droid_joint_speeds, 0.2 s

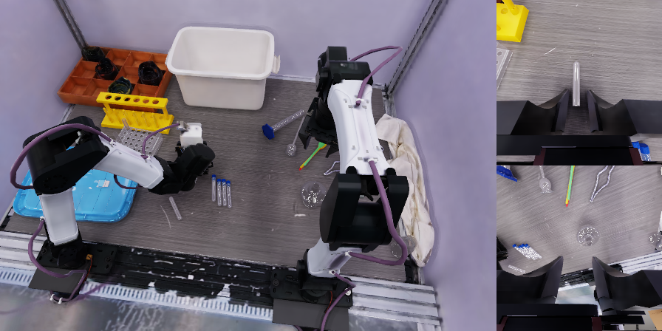R joints 4 90 91 -77 6 23, 293 -283 206, 25 -9 -96, -33 -94 0, 51. L joints -52 111 48 20 -48 -35, 341 57 19, 88 9 -46, 10 -99 1, 31. Camera -171 -168 828, 53 7 -85, 13 -99 0

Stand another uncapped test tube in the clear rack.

[0.00, 0.00, 0.00, 0.00, 0.00, 0.00, 0.42, -0.01, -0.01, -0.05, 0.07, -0.02, -0.01, 1.00]
